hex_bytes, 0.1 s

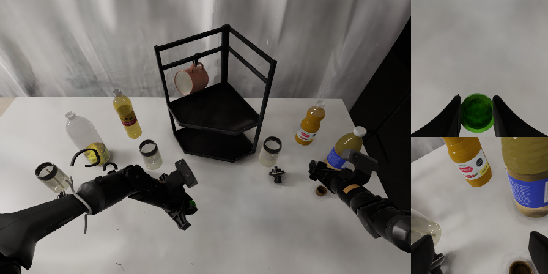R 336 601 341, 1 58 81, 91 33 -25, 89. L -59 614 247, 52 85 10, 43 -16 -89, 31. Camera 717, -2 79 62, 100 3 0

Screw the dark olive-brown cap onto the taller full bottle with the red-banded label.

7C57617D07ED7BD8A72988307FC7CD7F1847798BBC
